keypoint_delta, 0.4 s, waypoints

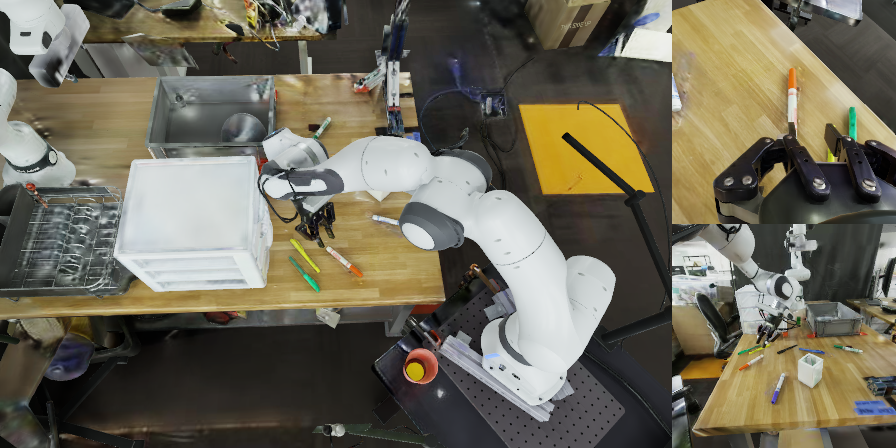R -17 1160 520, 39 76 -52, -65 -17 -74, 40. Camera 1229, 1 90 44, 100 -1 0

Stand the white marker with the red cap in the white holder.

R512496503497497494506495499
